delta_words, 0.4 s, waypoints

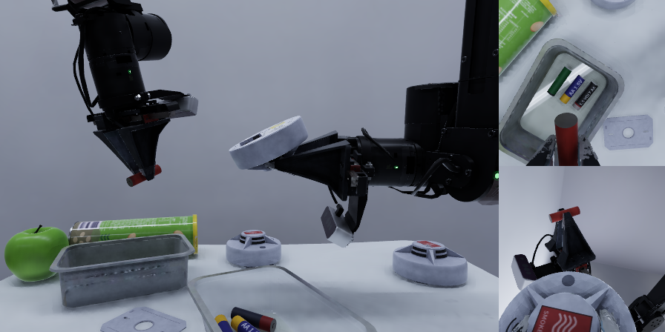R 39 8 390, -99 -3 12, -12 20 -97, 44. L -145 21 431, 16 96 23, 80 1 -60, 13. Camera 183, 0 4 100, 100 2 0

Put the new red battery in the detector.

R close 44 L right 54 up 78 near 32 tipnear 9 ccw 31 tipright 22 close 13
